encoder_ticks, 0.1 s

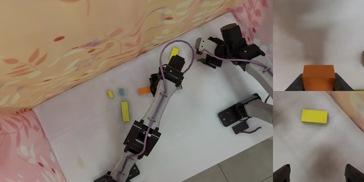R joints -3 77 48 -37 -24 -45, 296 -256 122, 38 39 -84, 73 -68 1, 60. L joints -55 137 116 -79 -9 50, 262 -19 56, 3 23 -97, -96 28 4, 28. Camera 221 89 1227, 6 -3 -100, -47 -88 0
2018,2928,2589,1623,1776,1533,60,1419,3606,3366,1147,1942,2622,28

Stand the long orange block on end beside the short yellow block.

2042,2982,2643,1540,1784,1437,60,1459,3531,3354,1091,1952,2552,16
